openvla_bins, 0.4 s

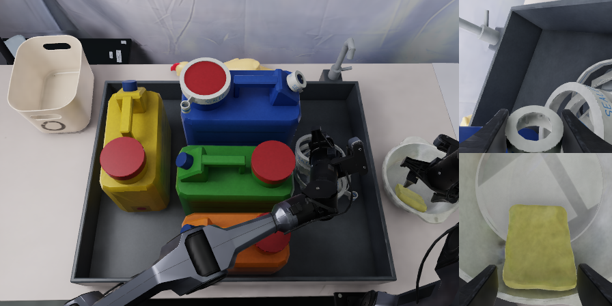R 466 88 859, -2 42 91, 84 50 -22, 62. L 233 -22 866, 24 -51 83, 34 84 42, 40. Camera 920, 1 -42 -91

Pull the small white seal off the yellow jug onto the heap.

128 128 128 128 128 128 232 128 127 128 128 128 127 156
